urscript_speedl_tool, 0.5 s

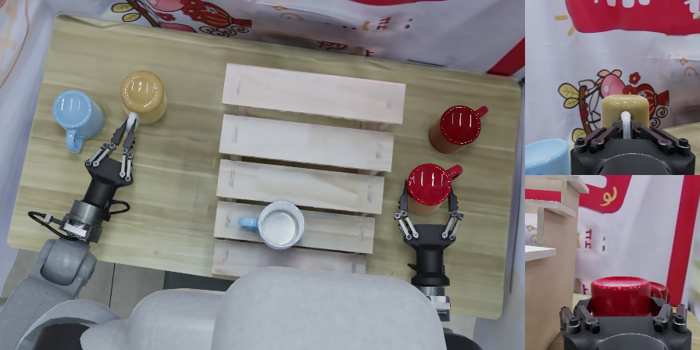R 311 1217 179, 3 6 100, 99 -12 -2, 79. L -249 1203 295, 36 1 93, 93 10 -36, 12. Camera 1320, 0 99 16, 100 0 0

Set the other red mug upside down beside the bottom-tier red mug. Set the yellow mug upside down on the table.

speedl(in_tool([-0.033, 0.005, 0.010, -0.08, -0.05, 0.18]), a=5) # right
rq_move(147) # right
speedl(in_tool([-0.048, -0.006, -0.004, 0.05, -0.03, -0.17]), a=5) # left
rq_move(255) # left
